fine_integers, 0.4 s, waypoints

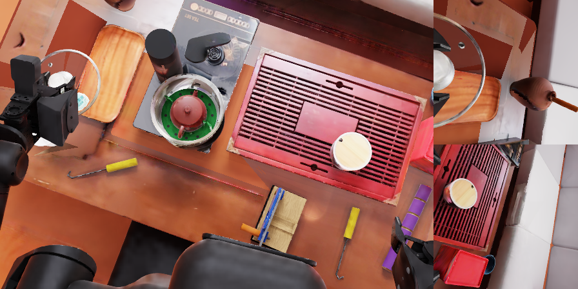R 256 -340 303, 79 19 -59, 24 -97 0, 105. L 393 451 160, 70 2 -71, 3 -100 0, 51. Camera 156 37 1252, 15 3 -99, 21 -98 0
25601,-34041,30340,-26902,-3249,-13704,10460,39322,45135,15974,-28945,-368,-11910,5102

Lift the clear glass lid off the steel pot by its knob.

25601,-34041,30340,-26902,-3249,-13704,10460,41793,49573,15240,-28530,-1869,-11811,1066
